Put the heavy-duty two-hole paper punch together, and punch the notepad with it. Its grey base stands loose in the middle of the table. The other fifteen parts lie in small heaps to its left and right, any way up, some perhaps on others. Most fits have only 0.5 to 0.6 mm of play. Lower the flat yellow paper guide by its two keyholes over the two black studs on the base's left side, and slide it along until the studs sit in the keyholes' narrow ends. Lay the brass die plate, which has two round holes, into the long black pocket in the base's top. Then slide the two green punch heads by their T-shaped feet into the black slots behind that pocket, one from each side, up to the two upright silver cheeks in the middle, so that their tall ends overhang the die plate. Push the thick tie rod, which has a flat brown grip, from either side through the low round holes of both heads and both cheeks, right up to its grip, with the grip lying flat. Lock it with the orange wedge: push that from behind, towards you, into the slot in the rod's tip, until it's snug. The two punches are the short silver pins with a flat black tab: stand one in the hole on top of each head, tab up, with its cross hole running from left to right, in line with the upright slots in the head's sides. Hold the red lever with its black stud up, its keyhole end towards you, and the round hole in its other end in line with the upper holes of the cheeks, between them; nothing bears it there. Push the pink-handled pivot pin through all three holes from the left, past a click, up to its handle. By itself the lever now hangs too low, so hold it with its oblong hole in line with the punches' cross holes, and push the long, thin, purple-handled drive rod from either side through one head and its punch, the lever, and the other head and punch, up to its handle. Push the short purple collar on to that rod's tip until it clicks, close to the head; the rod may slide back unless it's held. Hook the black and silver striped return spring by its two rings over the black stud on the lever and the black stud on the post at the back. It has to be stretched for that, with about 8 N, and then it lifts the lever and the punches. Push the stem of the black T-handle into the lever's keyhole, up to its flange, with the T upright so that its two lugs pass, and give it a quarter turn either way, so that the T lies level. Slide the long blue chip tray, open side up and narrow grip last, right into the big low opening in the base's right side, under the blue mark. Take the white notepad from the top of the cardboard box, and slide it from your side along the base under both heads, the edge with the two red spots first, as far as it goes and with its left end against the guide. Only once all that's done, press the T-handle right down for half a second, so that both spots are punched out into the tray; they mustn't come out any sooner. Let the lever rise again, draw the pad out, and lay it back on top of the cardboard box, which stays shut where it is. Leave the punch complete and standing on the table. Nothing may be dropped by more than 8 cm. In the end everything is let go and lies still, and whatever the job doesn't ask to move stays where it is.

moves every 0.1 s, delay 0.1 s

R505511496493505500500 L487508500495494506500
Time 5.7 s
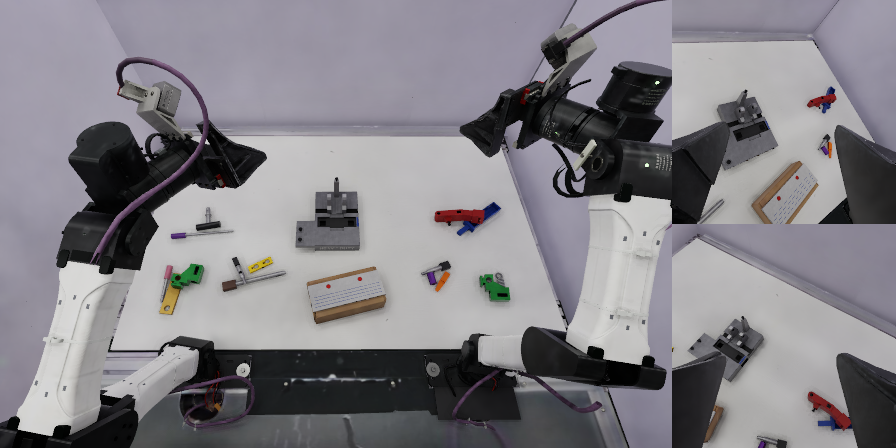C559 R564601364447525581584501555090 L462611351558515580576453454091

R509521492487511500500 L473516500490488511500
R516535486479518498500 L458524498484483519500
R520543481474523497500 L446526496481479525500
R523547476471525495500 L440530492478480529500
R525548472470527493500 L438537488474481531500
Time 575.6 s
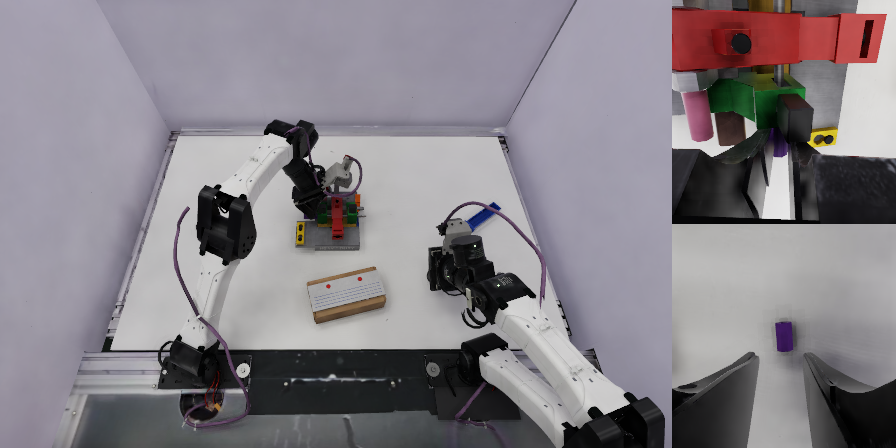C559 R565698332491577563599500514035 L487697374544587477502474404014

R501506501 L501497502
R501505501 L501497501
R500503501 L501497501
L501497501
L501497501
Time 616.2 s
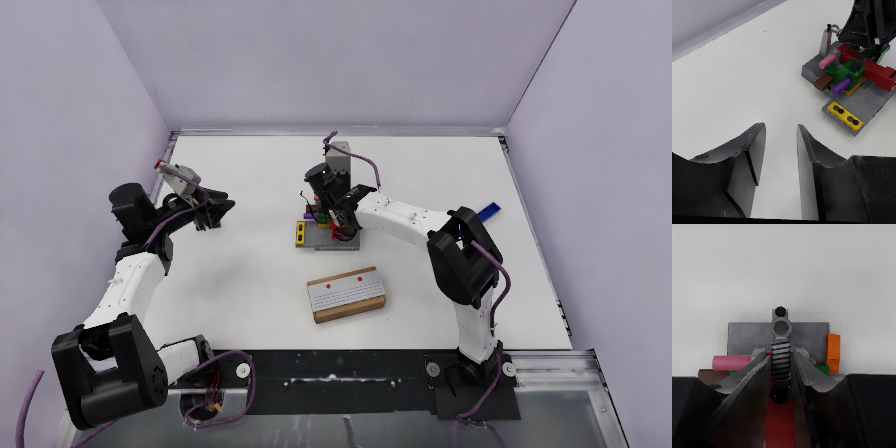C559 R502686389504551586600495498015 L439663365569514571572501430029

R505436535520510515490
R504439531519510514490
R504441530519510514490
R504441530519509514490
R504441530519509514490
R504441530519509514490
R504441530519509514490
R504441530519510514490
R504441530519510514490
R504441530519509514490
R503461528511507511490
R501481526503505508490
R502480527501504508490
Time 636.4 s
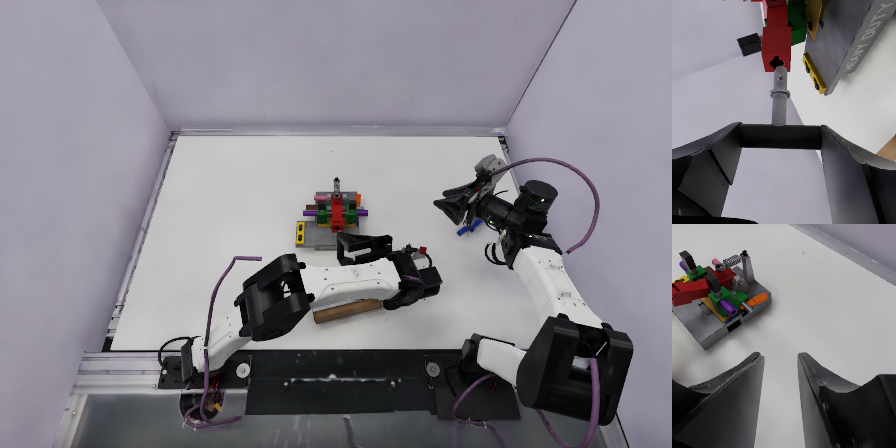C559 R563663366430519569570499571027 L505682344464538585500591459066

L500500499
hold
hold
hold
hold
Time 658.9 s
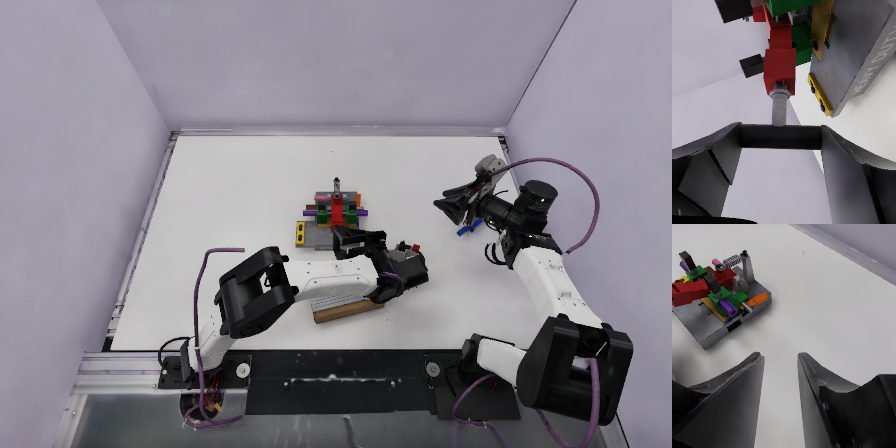C559 R563663365430519569570499571026 L503684350471537588497592461066

L487506508498497505490
L487506508498497505490
L487506508499496505490
L487506508499496505490
L487506508499496505490
L487507508498496505490
L487508508498496505490
L487508508498496505490
L487508508498496505490
L487508508498496505490
L487508508498496504490
L487508508498496505490
L487508508498496505490
L487508508498496505490
L487508508498496505490
L487508509498496504490
L486509510498496504490
L486509510498496504490
L486509510498496504490
L486509510498495504490
L486509510498495504490
L486509510498496504490
L486509510498496504490
L486509510498496504490
L486509510498496504490
L492503503500497500490
L498498497501498496490
L499498495501499496490
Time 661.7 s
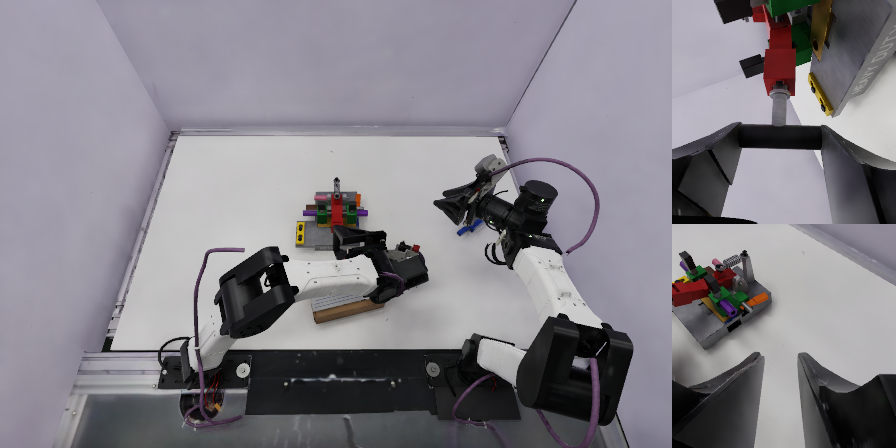C559 R563663365430519569570499571026 L503684350471537588497592461066

L501498494501499496490
L502498492501500496490
L502498492501500497490
L503497492
L502497492
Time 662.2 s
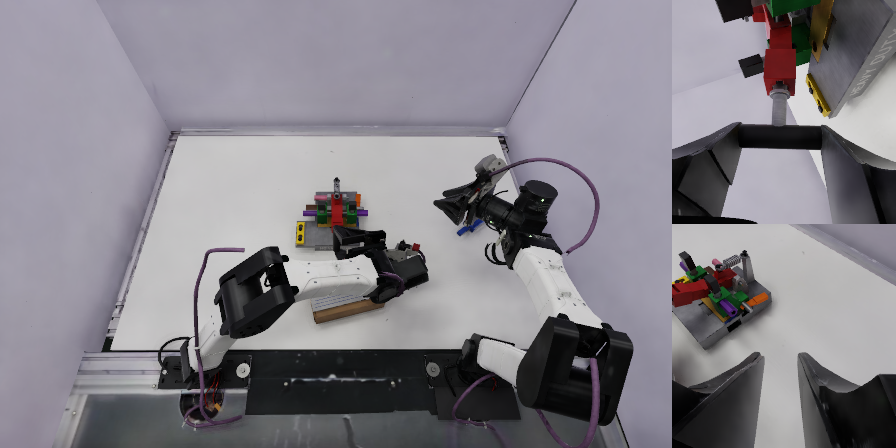C559 R563663365430519569570499571026 L503685350471537588500592461066

L501497493
L501496493
L501496493
L501496493
L501496494
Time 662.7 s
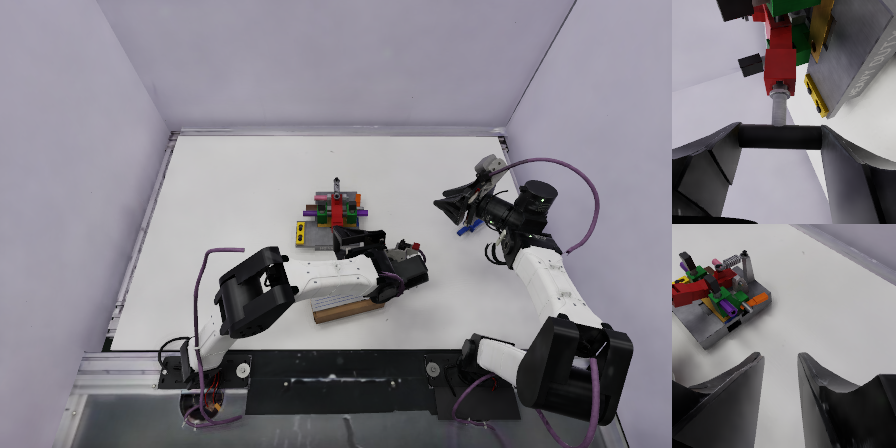C559 R563663365430519569570499571026 L503685350471537588502593462066

L501496494
L501496494
L501496495500502502490
L501496495500502502490
L502497495500502502490
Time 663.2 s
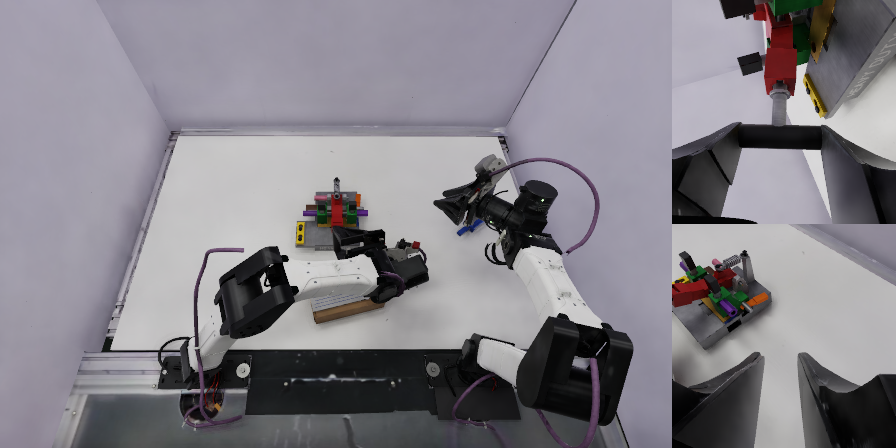C559 R563663365430519569570499571026 L503685350471537588504593463066

L501497495500502503490
L501497495500502502490
L501497495500502502490
L501497496500502502490
L501497496500502503490
L501497496500502503490
L501497496500503503490
L501497496500503503490
L500498497500502503490
L500498498500502503490
L500498498500502503490
L500498498500502503490
L500498498500502503490
L500499499500502503490
L500499499500502503490
L500499499500502503490
L500499499500502502490
L500499499500503502490
L500499499500503502490
L501500499500503502490
L501500500
hold
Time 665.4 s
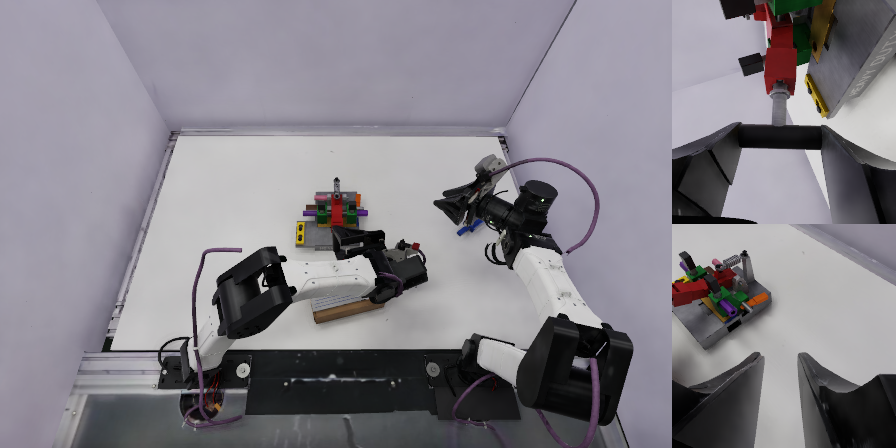C559 R563663365430519569570499571026 L503684350472537589502593462066

hold
hold
L502501500
L501501501
hold
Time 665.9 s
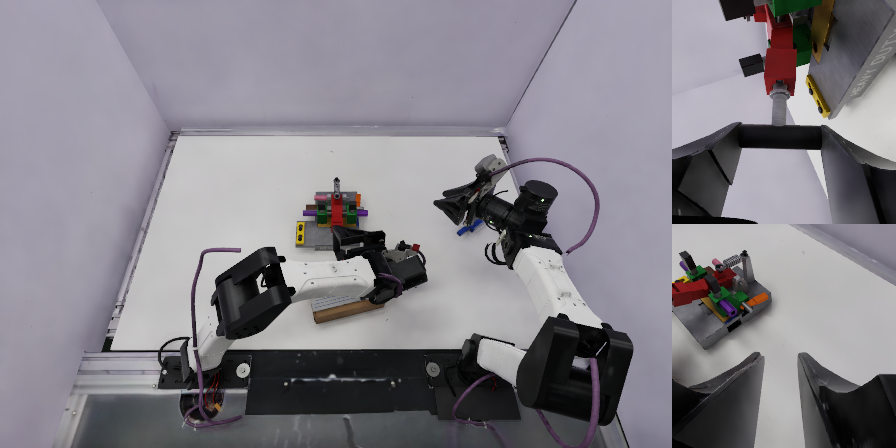C559 R563663365430519569570499571026 L503684350473537589501593462066

hold
L501501501
L501501501
L501501501
L501501502
L502501502
L501501502
L501502502
L502502502
L502502502
L501502502
L501502502
L501502503
L501502503500501500490
L501502503
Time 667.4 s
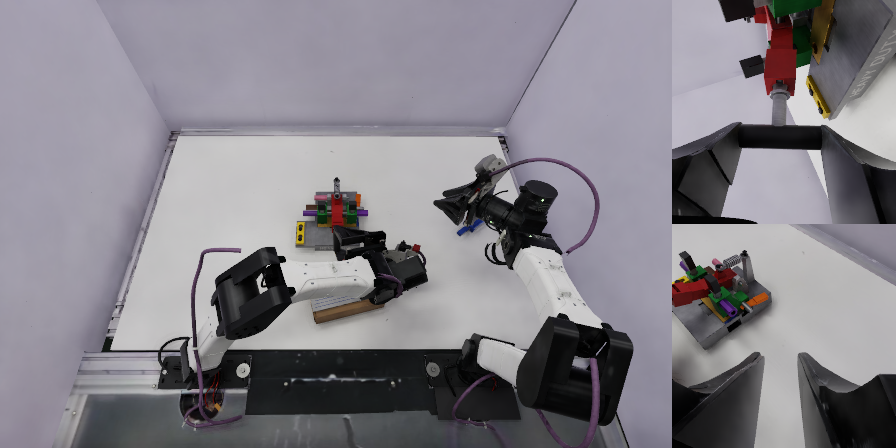C559 R563663365430519569570499571026 L504684350473536589500593462066

L501503503
L500502503
L500503503
L499503503
L499503504
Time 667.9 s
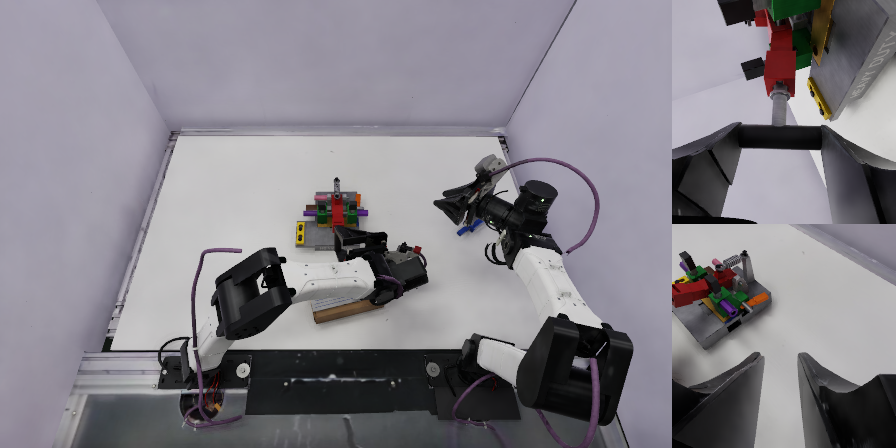C559 R563663365430519569570499571026 L504684350474536590498593462066

L499503505
L498503506
L497503508
L497503508
L498503507501499497490
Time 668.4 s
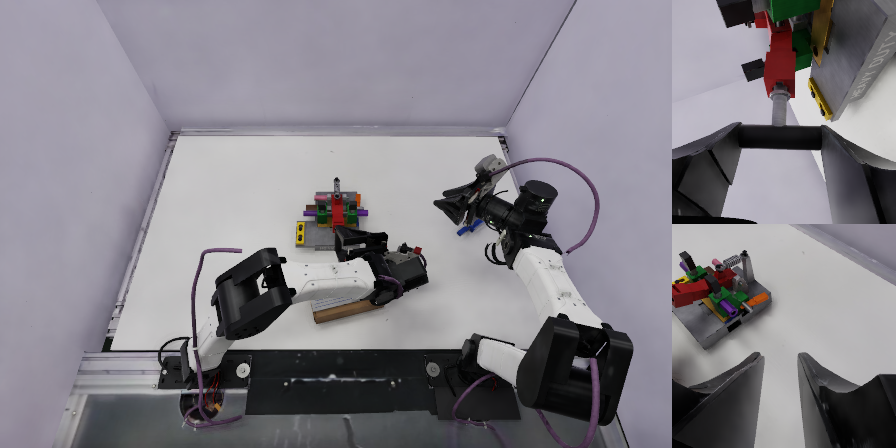C559 R563663365430519569570499571026 L505685350474536590497593462066

L498502506501499497490
L498502505500499496490
L498501506500498496490
L498501506499498496490
L498501506499498496490
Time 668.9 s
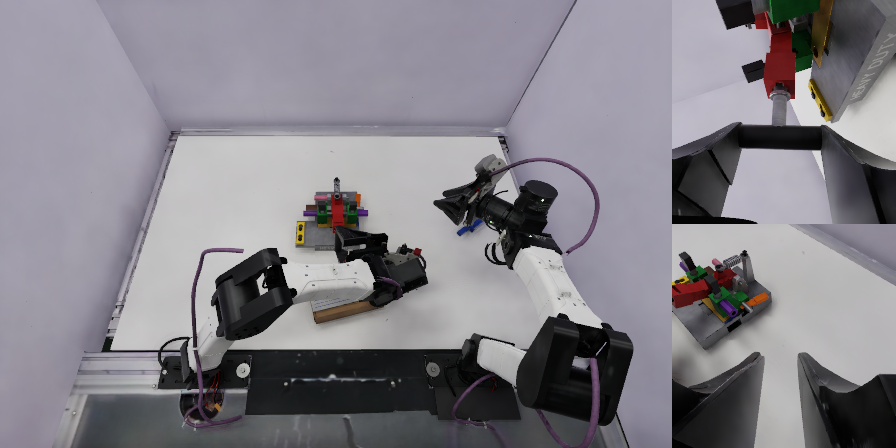C559 R563663365430519569570499571026 L505685350475535590496593463066

L498501506499498496490
L496502507499498497490
L493502508499497498490
L490503509499497499490
L488503510499496500490
L488503509499496500490
L488503509499496500490
L489503509498496500490
L489503509498496500490
L489503509498496500490
L489503509498496500490
L490503508498497501490
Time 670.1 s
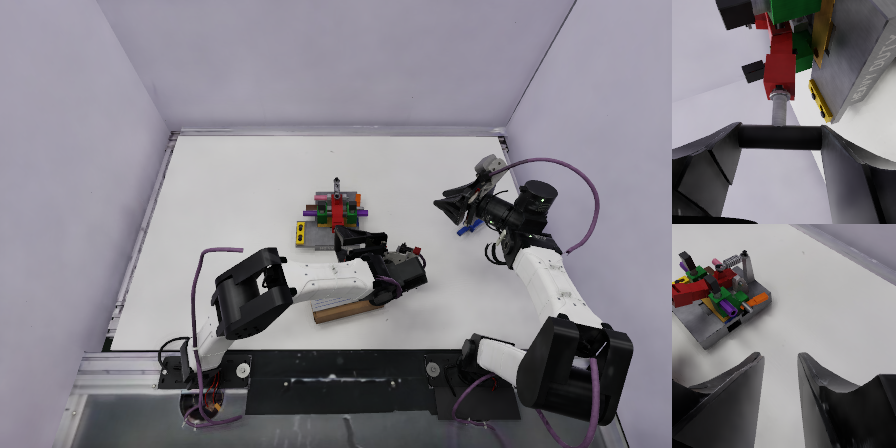C559 R563663365430519569570500571026 L504685351474535590497593463066

L491502504
L491502504499498502490
L495501504500496488490
L499499503501495475490
L499499503502491463490
L500497503502488455490
L501497503502484452490
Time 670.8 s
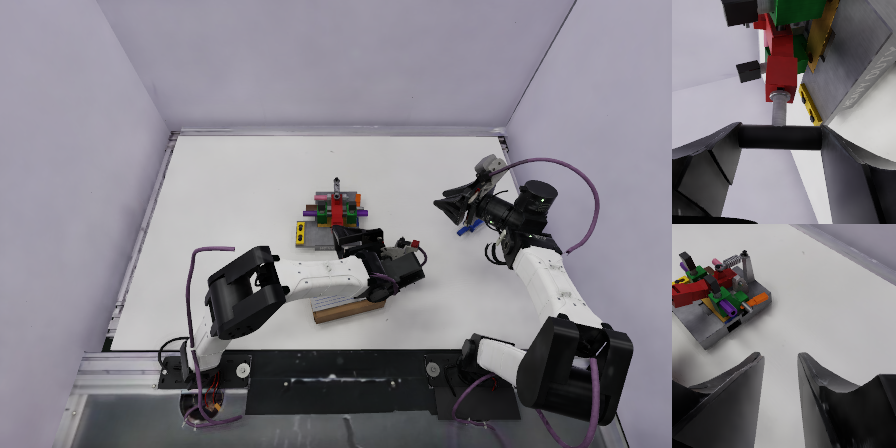C559 R563663365430519569570500571026 L504685351477539589514592463066

L500497503502482450490
L500497503503480449490
L499497503503480449490
L499497503503479449490
L499497503503479449490
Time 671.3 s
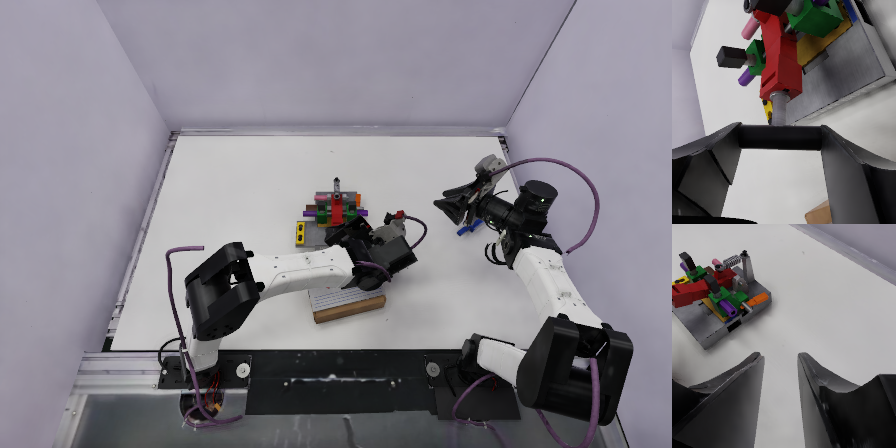C559 R563663365430519569570500571026 L503685351484549586564572472066

L499497503503479450490
L499497503502479450490
L499497503502478451490
L499497503502478451490
L499497503502483464490
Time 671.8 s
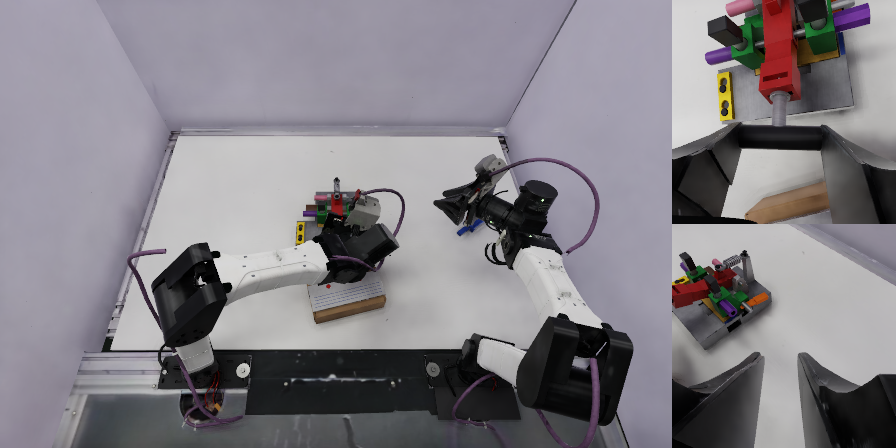C559 R563663365430519569570500571026 L502685351493555583596526491066

L499498503502489477490
L500498503501493488490
L499498503501495492490
L499498503501496494490
L498498503501496495490
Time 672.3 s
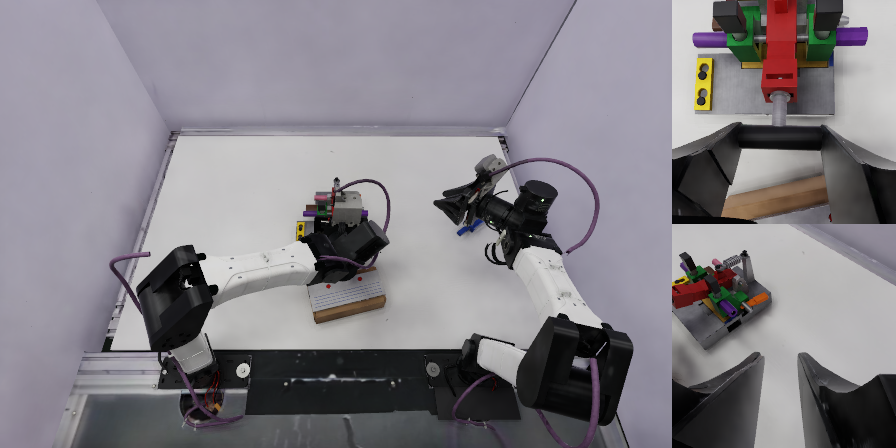C559 R563663365430519569570500571026 L503685351497555583600505500066

L498498503501497496490
L498498503501497496490
L504500499499501500516
L509501495498505503516
L509501496498504503515
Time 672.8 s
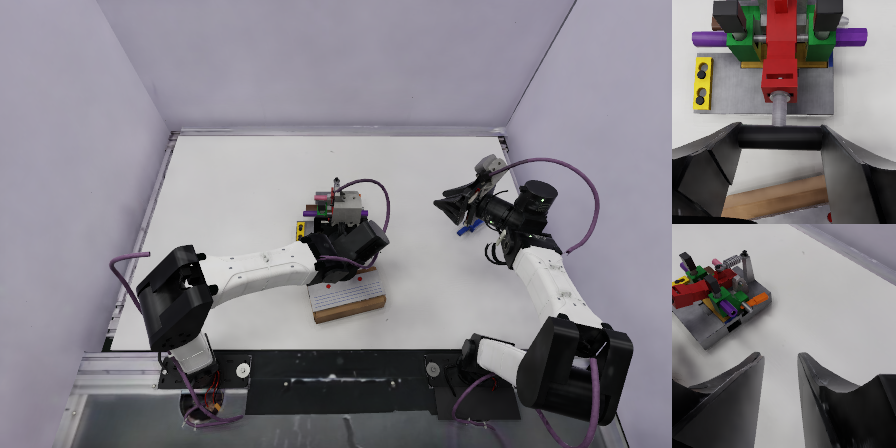C559 R563663365430519569570500571026 L503685351497555583600504501072

L507502495497504503500
L500492489499500502500
L493483482500497501500
L492484479
L492485479
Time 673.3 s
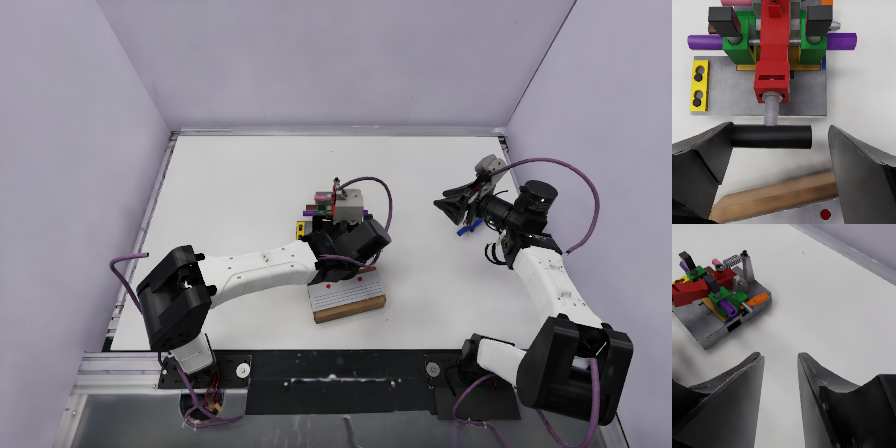C559 R563663365430519569570500571026 L504683350498555583600503500081

L493489481500498501500
L493494483
L494496484499499503500
L494496484499500504500
L493496487499500504500
